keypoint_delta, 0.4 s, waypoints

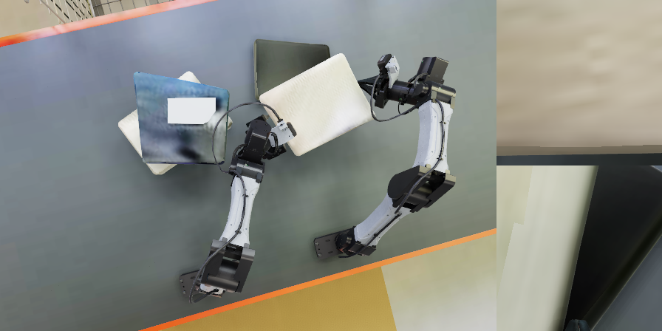R 432 961 261, -73 60 34, 60 32 73, 0. L 171 1010 125, 49 70 51, 57 18 -80, 83. Camera 1106, 9 100 1, 100 -9 0

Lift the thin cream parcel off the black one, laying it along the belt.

R500492483492492492490494492 L524474492509489493522495492
